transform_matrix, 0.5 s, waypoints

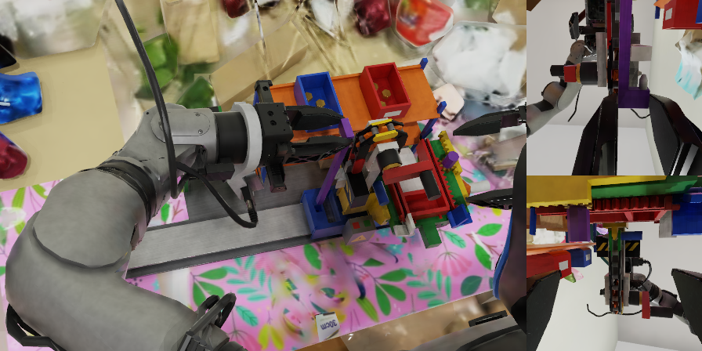R 241 -173 138, 24 90 -36, -97 26 0, 80. L 279 -12 209, -5 -98 -19, 100 -5 1, 21. Camera 20 194 715, 40 -21 -89, -28 -95 10
right matrix: -0.095 -0.966 0.242 0.241 -0.345 0.260 0.902 -0.173 -0.934 0.003 -0.358 0.138; gripper: 0.080
left matrix: 0.015 0.999 -0.046 0.279 0.190 -0.048 -0.981 -0.012 -0.982 0.006 -0.190 0.209; gripper: 0.021

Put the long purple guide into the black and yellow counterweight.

right gripper: 0.081
left matrix: 0.007 0.999 -0.047 0.277 0.186 -0.048 -0.981 -0.012 -0.982 -0.002 -0.186 0.206; gripper: 0.010
